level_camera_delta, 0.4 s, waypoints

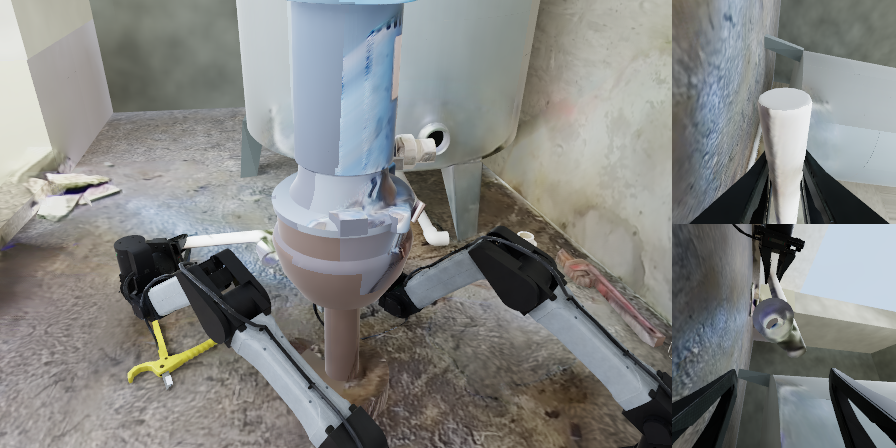R -69 605 933, -89 -9 46, -1 -98 -21, 82. L -338 620 994, 26 2 96, -17 -98 7, 25. Camera 748, 0 50 87, 100 0 0

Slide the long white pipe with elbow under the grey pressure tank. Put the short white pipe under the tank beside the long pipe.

R479511483511492492501 L500498500500500500475
